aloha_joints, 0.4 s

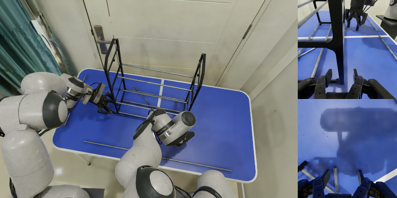R joints -75 -52 109 -151 101 133 94, 398 -165 15, 17 14 -98, -61 79 0, 67. L joints 6 34 -2 -116 -56 112 146, 513 157 67, -19 -79 -57, -97 22 2, 53. Camera -4 -36 1130, 49 0 -87, 3 -100 2
[0.110, 0.587, -0.034, -2.017, -0.969, 1.955, 2.547, 0.60, -1.304, -0.912, 1.897, -2.627, 1.764, 2.324, 1.637, 0.76]

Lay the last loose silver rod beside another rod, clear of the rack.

[0.113, 0.575, -0.045, -2.050, -1.015, 1.994, 2.574, 0.60, -1.334, -0.934, 1.926, -2.599, 1.785, 2.323, 1.629, 0.75]
